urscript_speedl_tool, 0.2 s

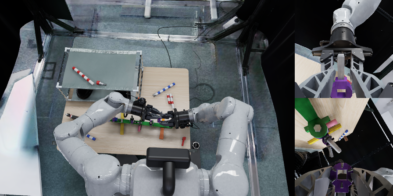R 72 1164 354, -97 22 -9, -4 -51 -86, 34. L 66 1134 368, 95 24 -19, -5 -50 -86, 23. Camera 1304, 0 92 38, 100 0 0

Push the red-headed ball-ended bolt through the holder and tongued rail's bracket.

speedl(in_tool([0.000, 0.000, 0.000, 0.00, 0.00, 0.00]), a=5) # right
rq_move(188) # right
speedl(in_tool([0.000, -0.001, -0.010, 0.01, 0.00, -0.01]), a=5) # left
rq_move(180) # left
